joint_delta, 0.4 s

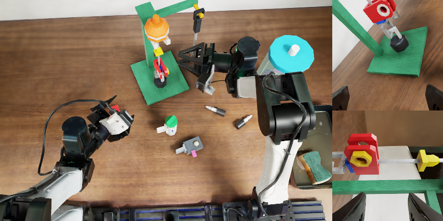R joints 4 126 63 64 -77 -87, 444 -51 176, 16 99 1, 1 -1 100, 43. L joints -8 73 10 43 26 44, 309 132 131, 78 -54 -31, -62 -59 -52, 77. Camera -1 5 890, 36 0 -93, -4 -100 -1

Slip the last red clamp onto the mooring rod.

R500500500500500500499 L419336513265328293501
